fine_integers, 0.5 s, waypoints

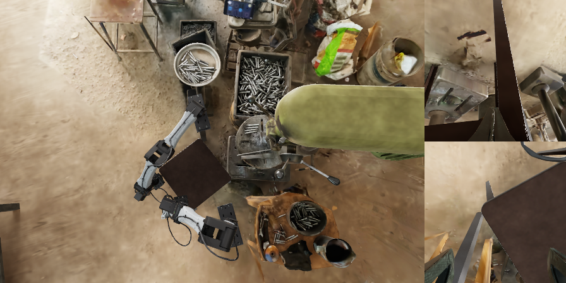R -216 -164 322, -9 1 -100, 9 100 0, 80. L -332 44 106, 26 20 -94, -38 92 9, 0. Camera -40 -110 1666, 5 18 -98, 96 -26 0
-21573,-16411,32231,-1358,-30494,-56,7993,-33183,4422,10613,-5324,27781,2204,0

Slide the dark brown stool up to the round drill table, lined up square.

-21566,-16417,32227,-1359,-30510,-40,7996,-30421,6089,9343,-4871,26811,2584,0
